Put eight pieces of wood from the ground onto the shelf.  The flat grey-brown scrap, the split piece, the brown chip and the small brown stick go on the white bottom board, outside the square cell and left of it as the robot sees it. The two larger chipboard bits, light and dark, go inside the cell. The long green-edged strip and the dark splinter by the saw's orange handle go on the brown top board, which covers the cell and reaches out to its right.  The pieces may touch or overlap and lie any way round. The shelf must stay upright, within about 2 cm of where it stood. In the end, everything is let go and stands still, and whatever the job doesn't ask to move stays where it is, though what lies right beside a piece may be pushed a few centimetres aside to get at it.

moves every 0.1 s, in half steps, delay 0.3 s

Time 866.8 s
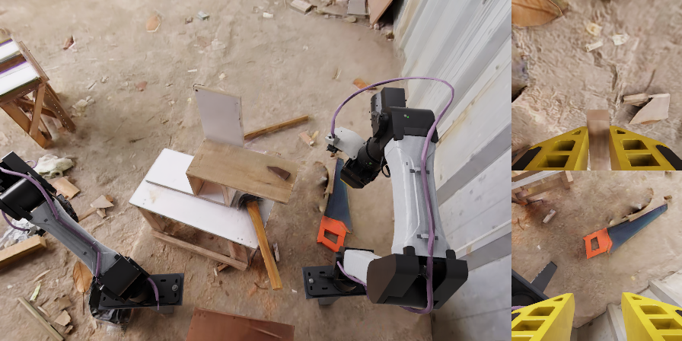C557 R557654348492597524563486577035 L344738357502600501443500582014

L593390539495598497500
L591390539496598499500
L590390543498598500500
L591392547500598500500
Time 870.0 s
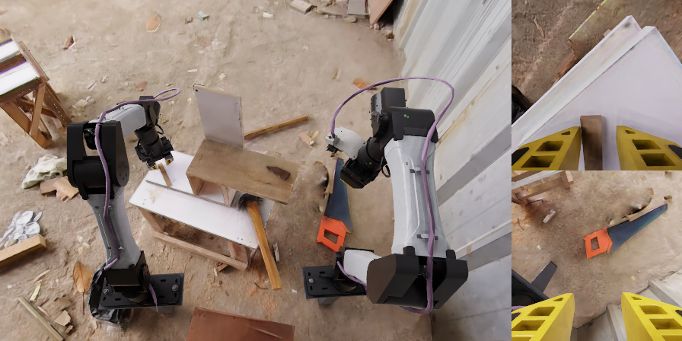C557 R557654348492597524563486577035 L421708388500600499588500548026

hold
L497484495
L496468491496502501500
L484442493
L472418494
L451420501498502500500
L428430500498500500500
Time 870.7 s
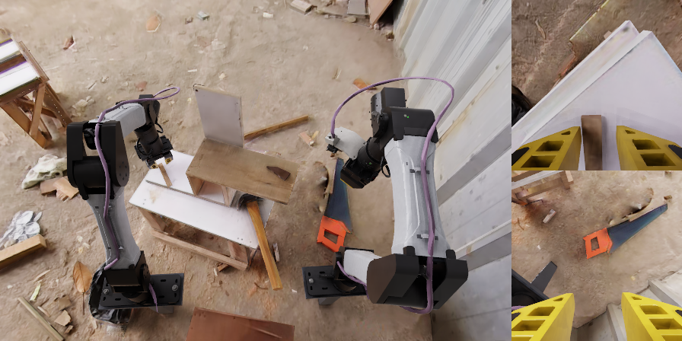C557 R557654348492597524563486577035 L421705388500600499588501548026

L395458505498496500505
L371486511498496500505
L353528513496494501513
L344560510496492501510
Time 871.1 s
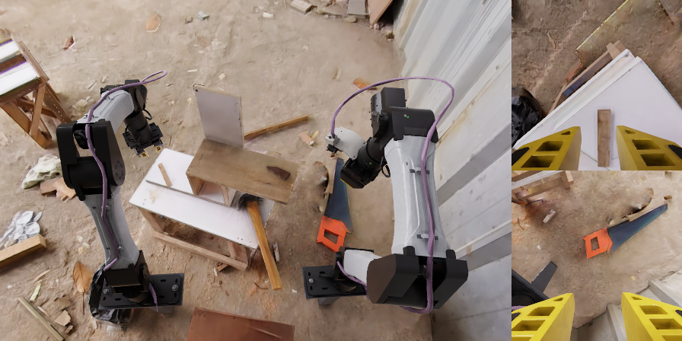C557 R557654348492597524563486577035 L411694393499600503587499550027

L352586507498492500517
L357596512502490502512
L372608513507490505519
L382618512510490506513
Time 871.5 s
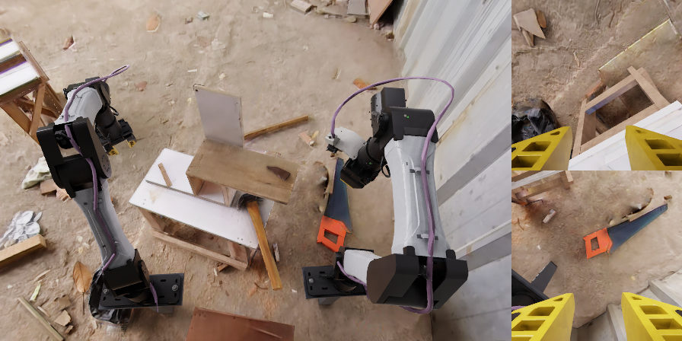C557 R557654348492597524563486577035 L385700395499600502581500558044

L396632503510490506518
L405642499510488506511
L411652489507488505515
L416658482505488503509
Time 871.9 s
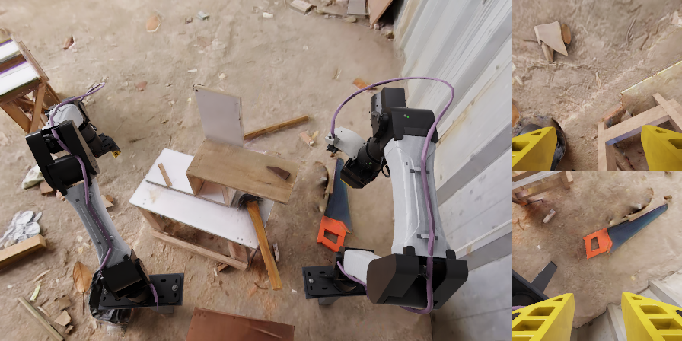C557 R557654348492597524563486577035 L366719395497600503576500565068

L419658479503490503508
L418652484503492503500
L424628490505496505500
L430610491505498503500
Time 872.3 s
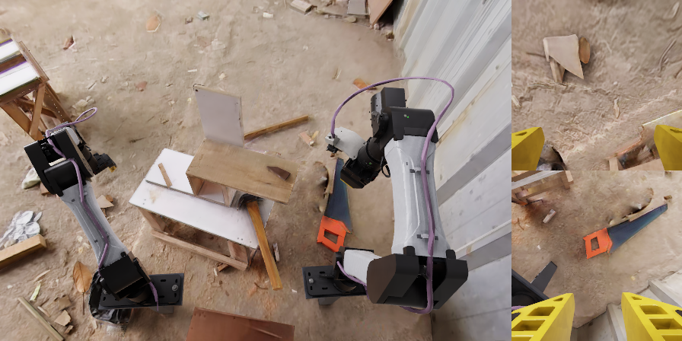C557 R557654348492597524563486577035 L353745391497600502570501572083

L449578493
L462556496
L481530496
L491514498
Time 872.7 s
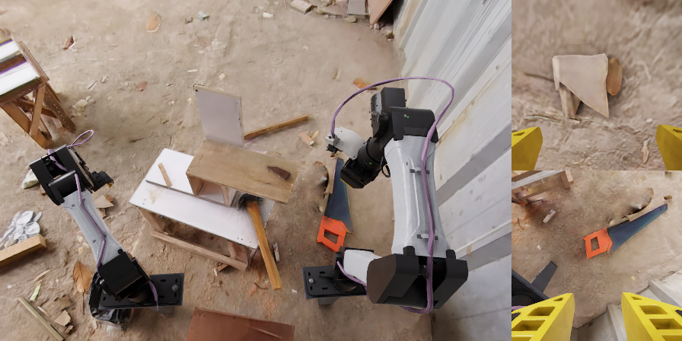C557 R557654348492597524563486577035 L343765389495600503566501575084

L499506496
L501506494
L502508491
L502508491
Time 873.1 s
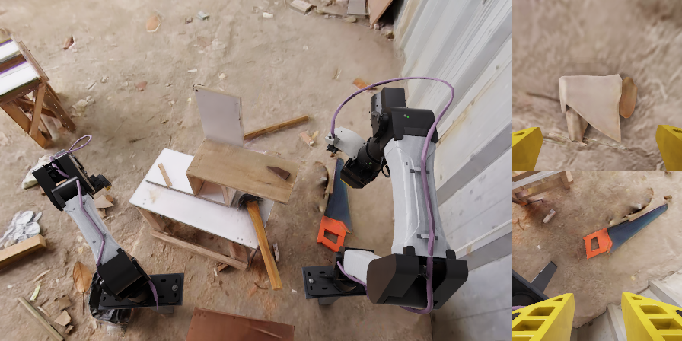C557 R557654348492597524563486577035 L340767389494600504567501574084

L502508491
L503508493
L503508495
L505508495
